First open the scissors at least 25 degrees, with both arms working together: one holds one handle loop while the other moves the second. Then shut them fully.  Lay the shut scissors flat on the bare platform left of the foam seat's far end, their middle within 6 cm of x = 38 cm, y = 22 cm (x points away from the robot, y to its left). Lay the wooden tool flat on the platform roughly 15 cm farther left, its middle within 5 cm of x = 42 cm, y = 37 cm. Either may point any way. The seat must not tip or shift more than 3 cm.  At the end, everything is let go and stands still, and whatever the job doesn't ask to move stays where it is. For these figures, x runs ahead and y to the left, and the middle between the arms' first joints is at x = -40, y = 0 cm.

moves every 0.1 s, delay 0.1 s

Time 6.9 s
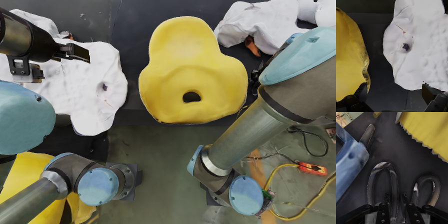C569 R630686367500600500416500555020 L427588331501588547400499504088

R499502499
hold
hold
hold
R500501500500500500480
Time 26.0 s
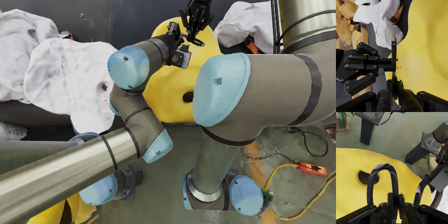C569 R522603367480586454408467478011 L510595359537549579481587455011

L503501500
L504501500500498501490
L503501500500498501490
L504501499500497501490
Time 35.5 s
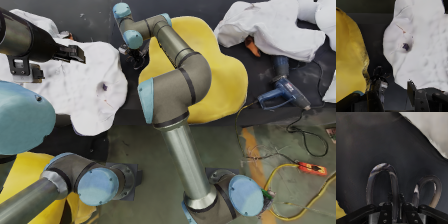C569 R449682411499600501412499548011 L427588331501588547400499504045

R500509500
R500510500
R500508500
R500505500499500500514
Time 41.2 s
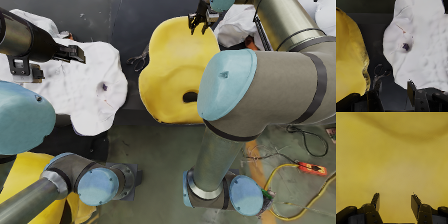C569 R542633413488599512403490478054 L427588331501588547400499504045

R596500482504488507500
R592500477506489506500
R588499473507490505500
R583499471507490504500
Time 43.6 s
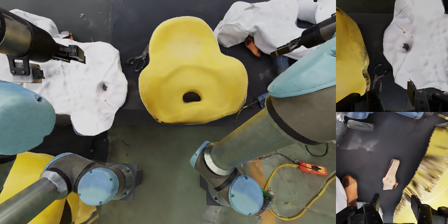C569 R628639382467589532420491441054 L427588331501588547400499504045

R475606516
R473593510
R479563504
R489530501
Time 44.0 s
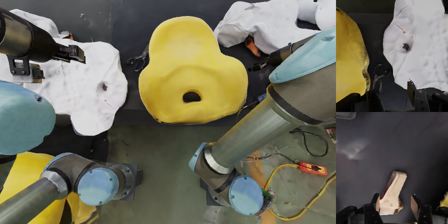C569 R621673388467589532420491441054 L427588331501588547400499504045

R496508500
hold
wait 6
R500504500
R499508500
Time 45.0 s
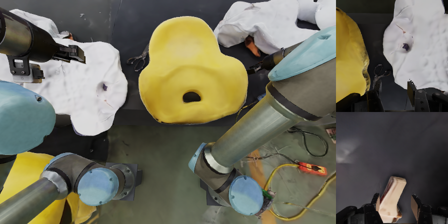C569 R619678388467589532420491441054 L427588331501588547400499504045

R499511499
R499511499
R500507499
R500507500
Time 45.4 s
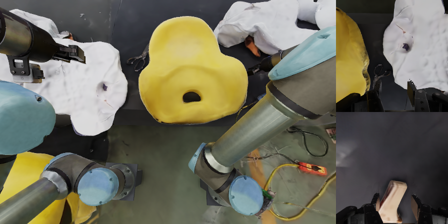C569 R618681387467589532420491441054 L427588331501588547400499504045

R500507500
R500508500
R500506500
R500504500
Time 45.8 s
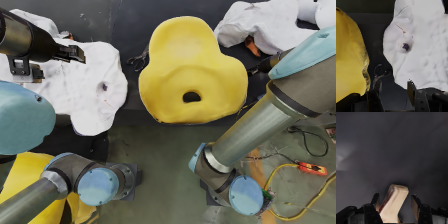C569 R618684388467589532420491441054 L427588331501588547400499504045

R500503500
hold
hold
hold
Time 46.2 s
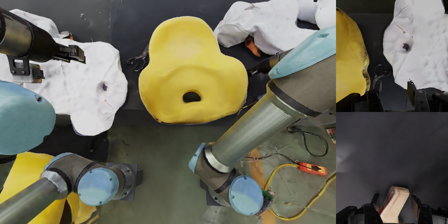C569 R618685388467589532420491441054 L427588331501588547400499504045

hold
R500500500500499500460
R500500500500499500460
R500500500500499500460
R501500500500500500461
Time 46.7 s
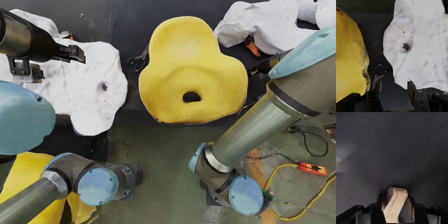C569 R618685387467589531420491441039 L427588331501588547400499504045

R501500500500500500462
R501500500500500500462
R500500500500500500462
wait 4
R500494500
R500488500
R500482500
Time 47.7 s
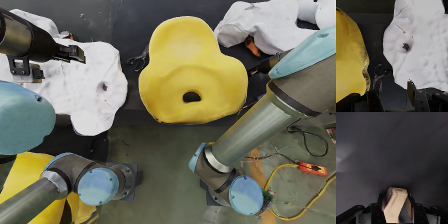C569 R618684387466589531420491441038 L427588331501588547400499504045

R501481501
R501487501
R501493501
hold
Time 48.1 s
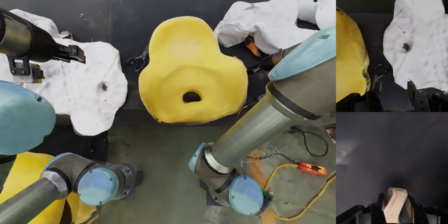C569 R618679387466589531420491441038 L427588331501588547400499504045

hold
hold
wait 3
R501494501
R503475504
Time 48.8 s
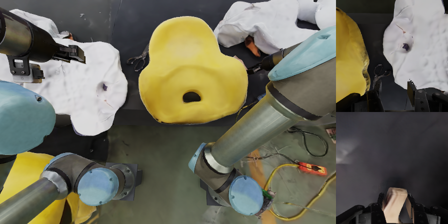C569 R618679388467589531420491441038 L427588331501588547400499504045

R506450508
R507426509
R504411506
R499405501
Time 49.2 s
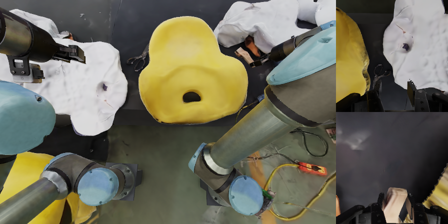C569 R620660390467589531420491441038 L427588331501588547400499504045

R494410497
R492426495
R493451496
R496478498
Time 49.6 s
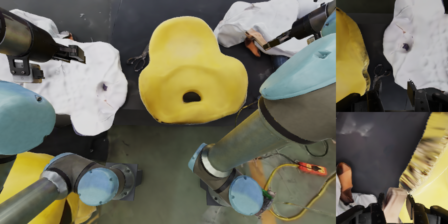C569 R619629389467589531420491441038 L427588331501588547400499504045

R498495500
hold
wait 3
R496500505
R483498520500499499490
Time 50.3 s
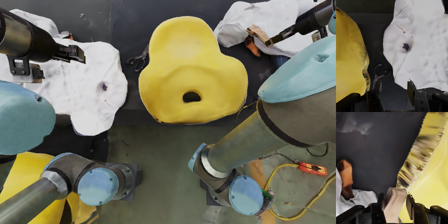C569 R618626389467589531420491441038 L427588331501588547400499504045

R462496542499497498490
R436495562498495498490
R410494576498494498490
R383495583498494497490
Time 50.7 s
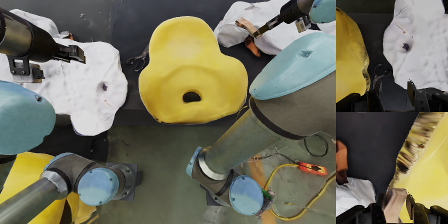C569 R602624405467590529422492438038 L427588331501588547400499504045

R357496584499493497490
R401499553500495498490
R387499545501495499490
R361500539501495498490
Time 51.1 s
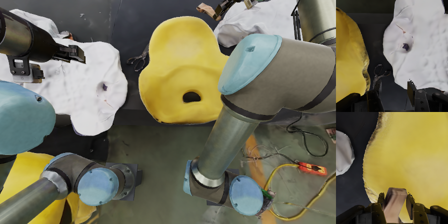C569 R560622430468591526427494432038 L427588331501588547400499504045

R373499534501496499490
R370503520501496499490
R355504509502496500490
R368502507502496500490
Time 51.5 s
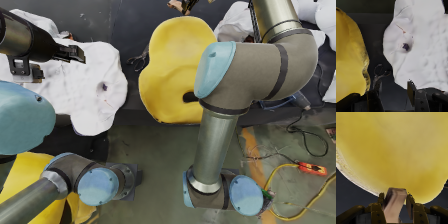C569 R513622440468591526431496428038 L427588331501588547400499504045

R379504493502497501490
R379504484501497502490
R392504484501497501490
R414504481501497501490
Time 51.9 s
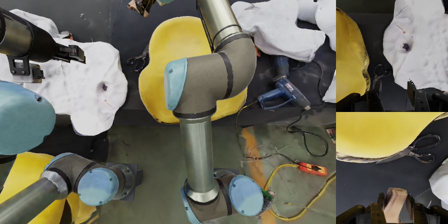C569 R463623438465590526434496425038 L427588331501588547400499504045

R430505481
R428503480501498502490
R470503491
R494502498
